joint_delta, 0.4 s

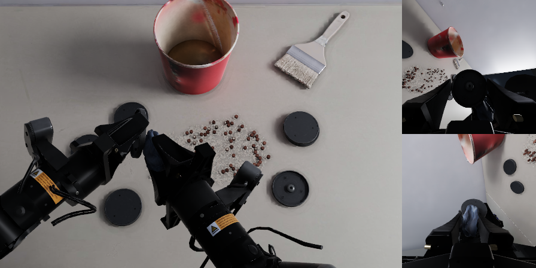R joints 80 87 -42 63 -52 75, 220 55 274, 81 57 -12, -36 33 -87, 33. L joints -27 60 -22 35 -25 -104, 255 99 261, 73 -64 -23, -2 -36 93, 73. Camera -2 -8 850, 40 1 -92, 0 -100 -1

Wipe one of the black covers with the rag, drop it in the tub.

R493518488492513505467 L505502502515489490459
